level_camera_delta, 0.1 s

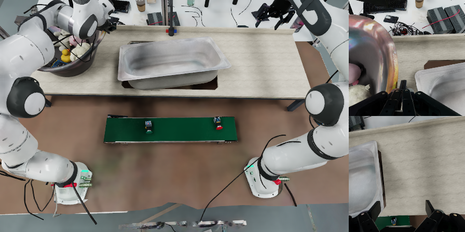R 441 627 753, -9 99 8, 99 10 -7, 88. L -356 763 867, -5 88 48, 100 6 -1, 0. Camera 1126, 1 91 42, 100 -2 0

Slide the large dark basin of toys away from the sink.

L490501498500500500500
